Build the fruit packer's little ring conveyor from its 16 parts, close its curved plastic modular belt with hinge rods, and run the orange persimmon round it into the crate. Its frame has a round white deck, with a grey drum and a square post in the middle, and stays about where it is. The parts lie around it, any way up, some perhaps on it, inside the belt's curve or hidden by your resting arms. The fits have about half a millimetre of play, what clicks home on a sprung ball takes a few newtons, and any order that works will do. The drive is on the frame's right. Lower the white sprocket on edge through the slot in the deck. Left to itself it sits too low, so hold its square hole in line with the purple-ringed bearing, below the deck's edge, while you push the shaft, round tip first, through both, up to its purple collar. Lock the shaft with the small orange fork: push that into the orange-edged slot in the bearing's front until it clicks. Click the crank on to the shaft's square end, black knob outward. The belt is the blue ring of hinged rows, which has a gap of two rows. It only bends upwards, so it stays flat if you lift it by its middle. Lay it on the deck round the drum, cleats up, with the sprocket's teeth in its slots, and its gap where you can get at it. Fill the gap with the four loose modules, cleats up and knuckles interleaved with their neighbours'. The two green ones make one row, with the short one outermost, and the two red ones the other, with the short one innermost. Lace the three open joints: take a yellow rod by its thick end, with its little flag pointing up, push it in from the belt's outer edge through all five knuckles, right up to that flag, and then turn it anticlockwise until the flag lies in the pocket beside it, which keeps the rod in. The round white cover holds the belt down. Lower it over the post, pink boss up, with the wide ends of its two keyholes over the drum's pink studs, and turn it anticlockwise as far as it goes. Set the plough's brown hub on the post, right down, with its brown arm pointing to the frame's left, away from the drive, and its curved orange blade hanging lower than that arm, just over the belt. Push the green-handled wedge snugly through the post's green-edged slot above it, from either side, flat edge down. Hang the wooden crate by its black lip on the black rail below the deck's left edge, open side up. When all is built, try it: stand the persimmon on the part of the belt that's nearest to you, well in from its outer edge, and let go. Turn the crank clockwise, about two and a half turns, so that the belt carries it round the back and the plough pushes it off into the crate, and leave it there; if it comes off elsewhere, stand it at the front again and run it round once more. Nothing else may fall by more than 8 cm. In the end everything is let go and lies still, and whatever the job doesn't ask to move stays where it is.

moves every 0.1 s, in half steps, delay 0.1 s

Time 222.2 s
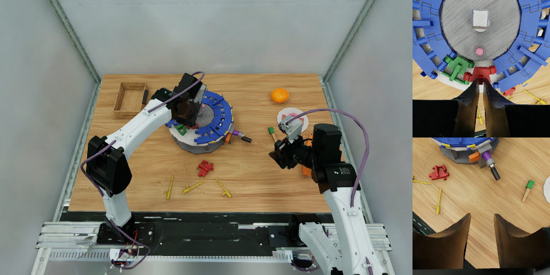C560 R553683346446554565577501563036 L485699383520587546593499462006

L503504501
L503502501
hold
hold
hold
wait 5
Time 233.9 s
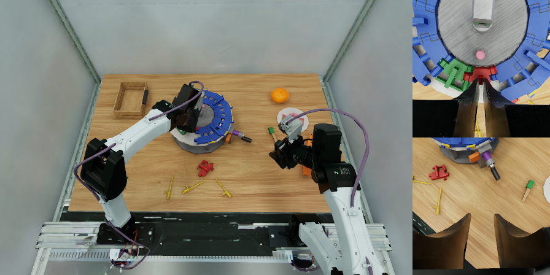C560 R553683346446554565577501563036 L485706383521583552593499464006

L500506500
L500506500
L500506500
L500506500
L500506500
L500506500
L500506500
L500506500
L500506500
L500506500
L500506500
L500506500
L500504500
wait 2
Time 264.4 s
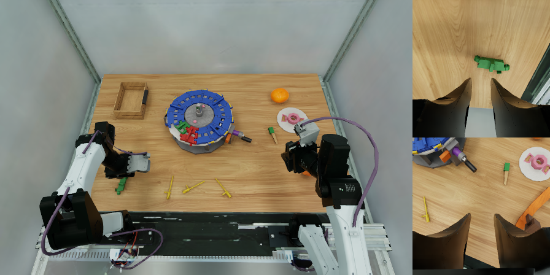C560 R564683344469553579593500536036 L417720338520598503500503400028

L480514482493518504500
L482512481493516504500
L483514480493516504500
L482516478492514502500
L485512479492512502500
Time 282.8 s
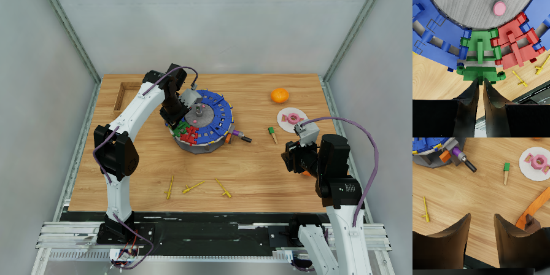C560 R564683344469553579593500536036 L467702380518598510563497422006

L504504507
L504504507
L504504507
L504504507
L503504505
L503504505
L502504503
L502502503
hold
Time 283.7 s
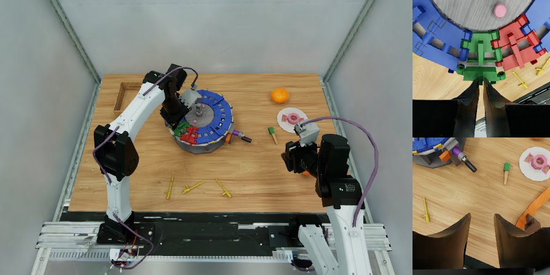C560 R564683344469553579593500536036 L468703381518598511563497422006

hold
hold
L501502502
L501504502
L501508502
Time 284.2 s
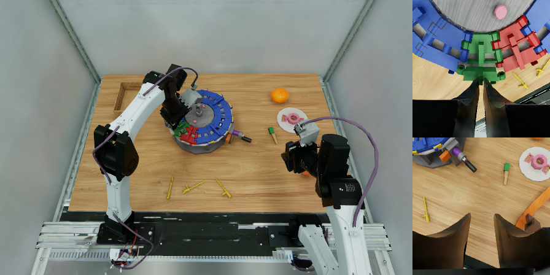C560 R564683344469553579593500536036 L468703381518598511563497422006

L501512502
L501516502
L501518502
L501516502
L502516503
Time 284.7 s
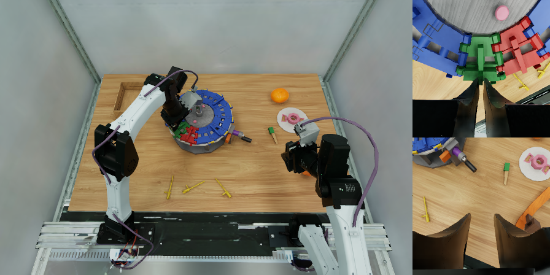C560 R564683344469553579593500536036 L468706381518598511563497422006

L502510503
L502506503
L502504503
L501504502
L501504502
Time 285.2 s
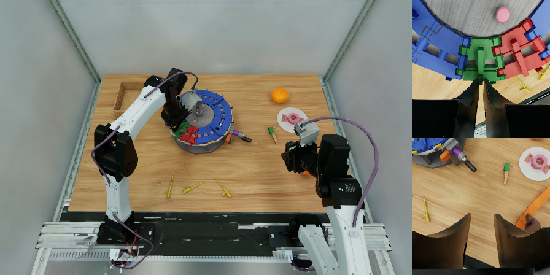C560 R564683344469553579593500536036 L468707381518598511563497422006

L501504502
L501504502
L501504502
L501504502
L501504502
L501504502
hold
L501504502
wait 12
L498502501501500502514
L498502501501500502508
L498502501501500502506
L496504498
L494504494
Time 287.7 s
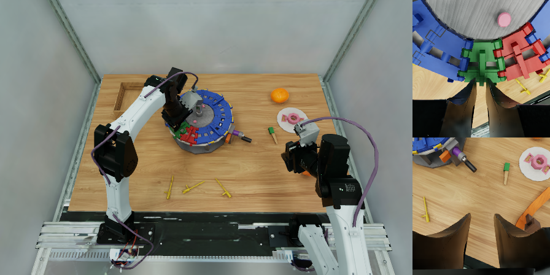C560 R564683344469553579593500536036 L468707382519597513563498422013

L494504494
L493504492
L493504492
L493504492
L493504492
L494502494
L494502494
L495500496
L497500495
L497500495
L497500495
L497500495
L497500495
L497500495
L497500495
L497500495
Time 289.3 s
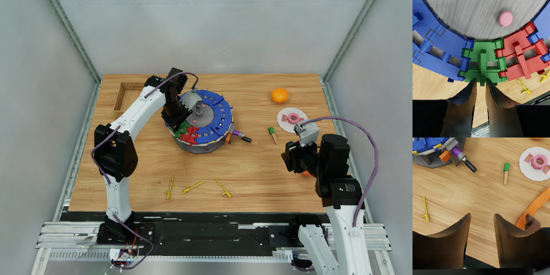C560 R564683344469553579593500536036 L468707382518597513563499422013

L498500497
hold
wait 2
L499494498
L499488498
L497460495
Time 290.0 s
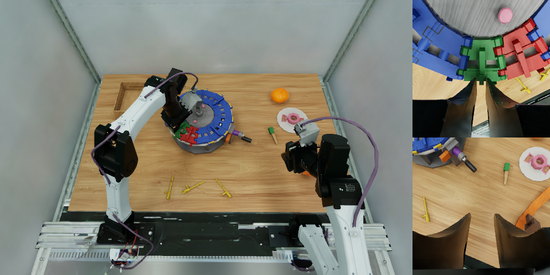C560 R564683344469553579593500536036 L467707381517598512563498422013

L495432496
L506432471505492501500
L515450443505486504500
L519474410503478510500
L518472427506482506500
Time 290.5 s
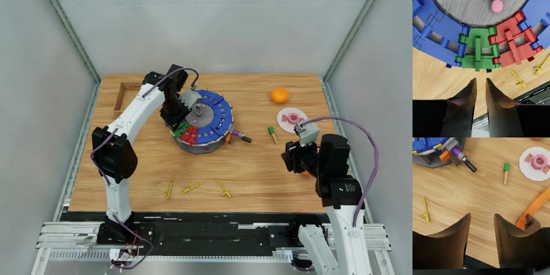C560 R564683344469553579593500536036 L469702375514598511565499424013

L514470434513476502500
L509476437519472501500
L508490423520466502500
L515486443520472498500
L516488449525472495500
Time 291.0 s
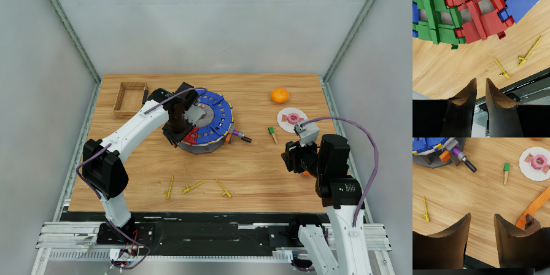C560 R564683344469553579593500536036 L471701357507599514572505431013

L508496451525468492500
L499506436526464494500
L507498452524470493500
L505500458528470488511
L499512459530466487511
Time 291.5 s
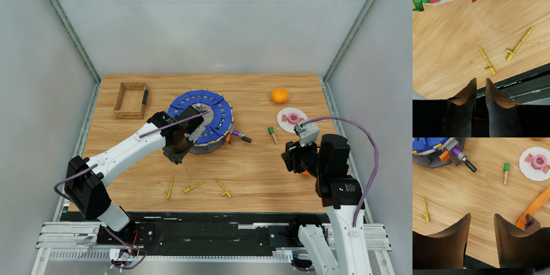C560 R564683344469553579593500536036 L472703344504597524580511441016

L489524442530464487508
L496512458527470487500
L498514469531468482511
L493524472532464479511
L484538461532464479508
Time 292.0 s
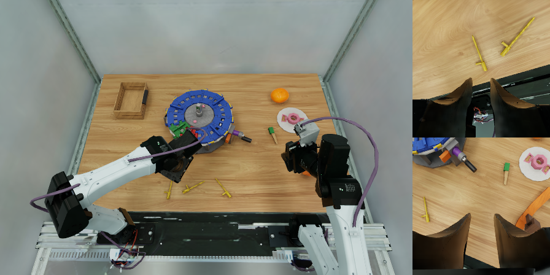C560 R564683344469553579593500536036 L468709332502594535588515455034

L483542459533464474500
L486540471533464469500
L486540480533464469500
L495524496526470473500
L502518503524474474500
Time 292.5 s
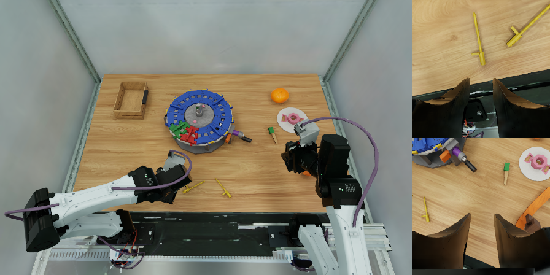C560 R564683344469553579593500536036 L461720321505588547595511469034

L502516508521476476500
L499518505520480479500
L500514504518482480500
L502510508518484483500
L502508508516486484500
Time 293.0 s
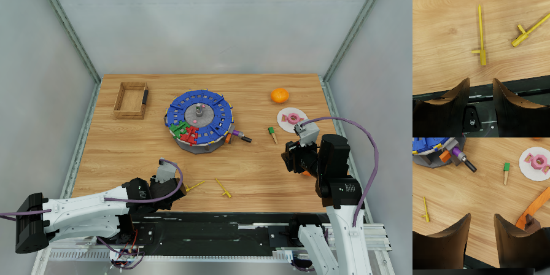C560 R564683344469553579593500536036 L460724319508584553597505478034

L502508508515488486500
L501508506515488486500
L501508506514488487500
L502504511512488488500
L504498514510490489500
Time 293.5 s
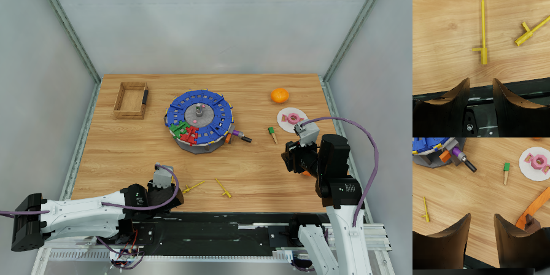C560 R564683344469553579593500536036 L459727318509582556598502482034

L506494515510492489500
L507494512509494492500
L504496511509496492500
L504496511509496495500
L503496512509496495500
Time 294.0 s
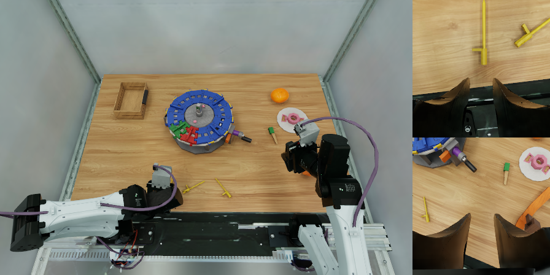C560 R564683344469553579593500536036 L459727318510582557599500483034

L505496513509496495500
L505496513509496495500
L505496513509496495500
L504496511509496495500
L503496512507496496500
L503496510507496496500
L503496510507496496500
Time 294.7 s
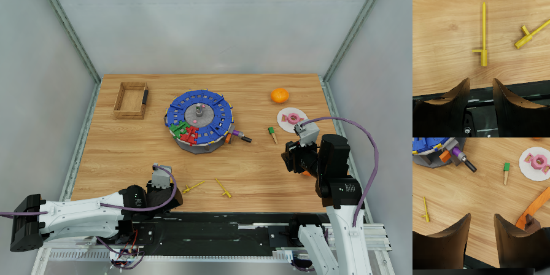C560 R564683344469553579593500536036 L459727318510581558599500484034

L504496507505498497500
L502496508505496497500
L502496508505498497500
L502496508505498497500
L502496508505498497500
L504496507505498497500
L504496507505498497500
L503498505
L503498505
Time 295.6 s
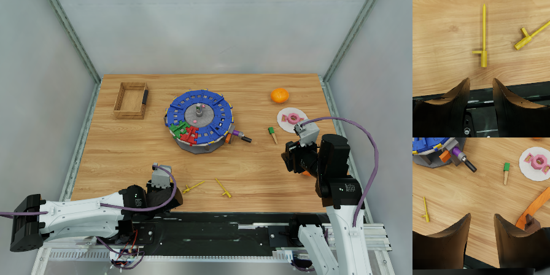C560 R564683344469553579593500536036 L459726319510580559599499484034

L503498505
L503498505
L502498503
L505500509
L508502514
L509514520
L508524521
L505528520
L507524517
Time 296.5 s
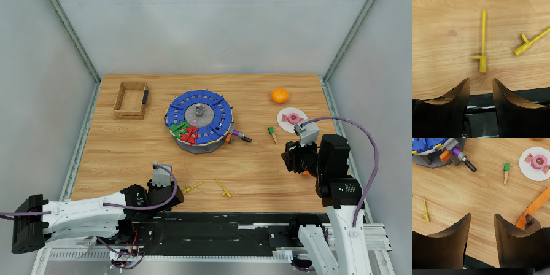C560 R564683344469553579593500536036 L460729321509579560599499487034

L511518515
L512518512
L511516507
L511516507
L509516507
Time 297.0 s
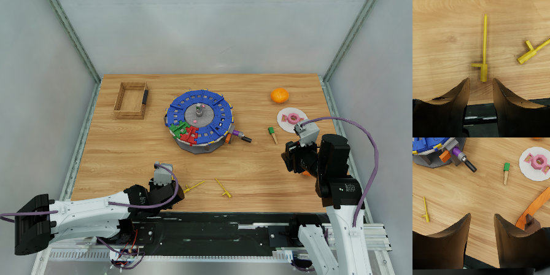C560 R564683344469553579593500536036 L460732324509579561599499486034

L507514505
L506510503
L507506500
L507504500
L504504500
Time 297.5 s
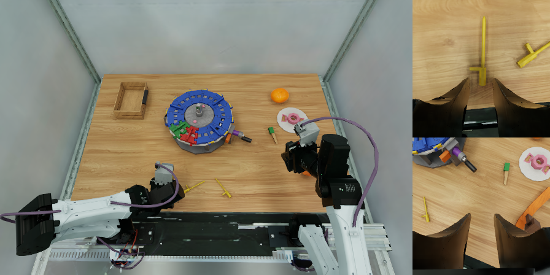C560 R564683344469553579593500536036 L461733325510578561599498486034

L503506498
L503504498
L503504498
L503504498
L503504498
L503504498
L502504499
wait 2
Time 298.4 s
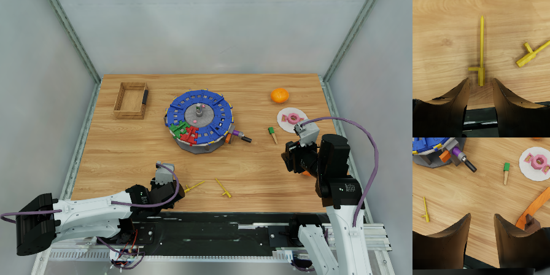C560 R564683344469553579593500536036 L461733324511579560599498485034

hold
L499502498500500500465
L499502498500500500465
L500502500500500500478
L500500500500500500492
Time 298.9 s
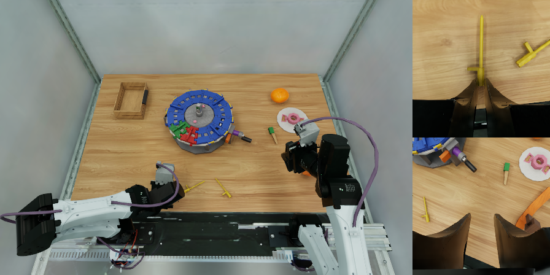C560 R564683344469553579593500536036 L461734324511579560599498485009

L500500500500500500492
L500500500500500500492
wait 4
L500488500
L500474500
L500444500
L500416500
L497396518507508505491
L483398531514516515491
